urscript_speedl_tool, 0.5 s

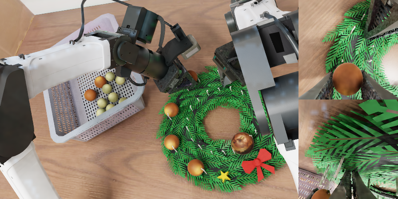R -81 669 440, -52 85 4, 45 32 -83, 0. L -167 634 451, 46 88 10, 41 -11 -90, 33. Camera 699, -33 79 52, 92 39 0

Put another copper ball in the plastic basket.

speedl(in_tool([-0.001, -0.001, -0.001, 0.00, 0.00, 0.00]), a=5) # right
rq_move(255) # right
speedl(in_tool([0.003, 0.001, -0.001, 0.00, 0.01, 0.00]), a=5) # left
rq_move(180) # left
